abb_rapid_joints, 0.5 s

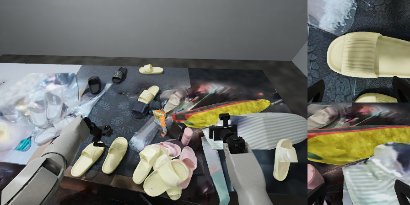R joints 5 -7 -1 98 0 -39 0, 605 -289 294, 80 -8 -59, 0 -99 13, 89. L joints 36 30 -41 -32 -20 -30 65, 613 354 129, -3 -48 -88, -98 19 -7, 89. Torso joints -30. Base. Camera 159 59 1011, 66 1 -75, 1 -100 -1
T_ROB_R: MoveAbsJ [5.1,-7.5,-1.1,97.8,0.3,-39.4,0.5], vmax, fine, tool0;
T_ROB_R: g_MoveTo 89.3;
T_ROB_L: MoveAbsJ [35.9,30.1,-41.2,-32.4,-20.0,-30.4,65.2], vmax, fine, tool0;
T_ROB_L: g_MoveTo 88.9;
Set_torso [-30.0];
Set_base [0.0,0.0,0.0];

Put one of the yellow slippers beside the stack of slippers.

T_ROB_L: MoveAbsJ [39.4,23.9,-44.2,-17.9,-24.1,-36.4,59.3], vmax, fine, tool0;
Set_base [-0.1,0.0,0.0];
